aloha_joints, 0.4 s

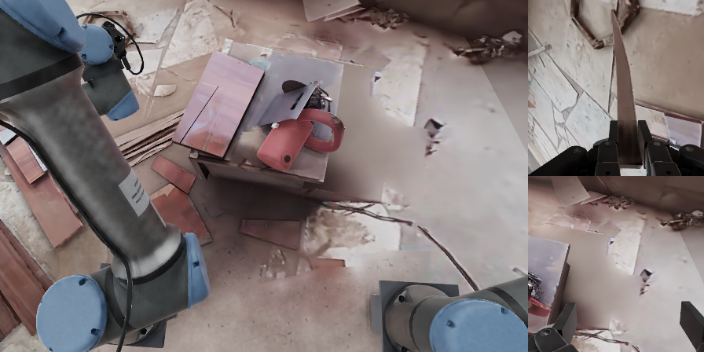R joints -71 -53 -111 -77 82 14, 373 -358 639, 50 2 -86, 3 -100 -1, 87. L joints -64 -132 -117 22 112 90, 615 565 211, 41 61 -68, -67 -30 -67, 19. Camera 74 -4 959, 29 5 -96, 6 -100 -4
[-1.123, -2.301, -2.037, 0.376, 1.950, 1.578, 0.22, -1.246, -0.923, -1.939, -1.336, 1.433, 0.246, 0.99]

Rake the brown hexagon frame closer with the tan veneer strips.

[-0.854, -2.107, -2.139, 0.017, 1.418, 1.717, 0.00, -1.246, -0.923, -1.939, -1.336, 1.433, 0.246, 1.00]
